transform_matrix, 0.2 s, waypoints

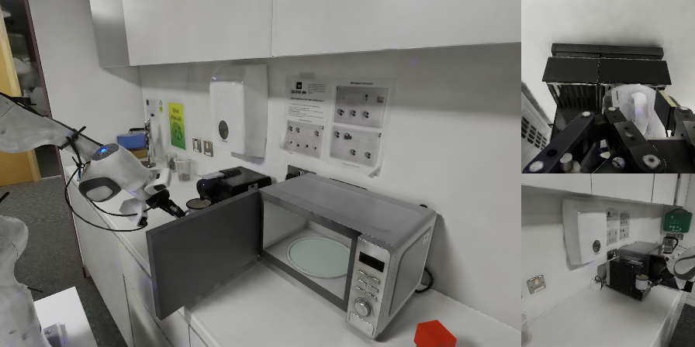R 475 36 125, 61 4 -79, -7 100 -1, 40. Camera 97 -785 576, 63 71 -31, 75 -66 2
matrix: -0.788 -0.072 0.612 0.475 -0.062 0.997 0.037 0.036 -0.613 -0.009 -0.790 0.125; gripper: 0.040

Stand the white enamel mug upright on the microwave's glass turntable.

matrix: -0.785 -0.075 0.615 0.485 -0.059 0.997 0.046 0.040 -0.617 0.000 -0.787 0.123; gripper: 0.039
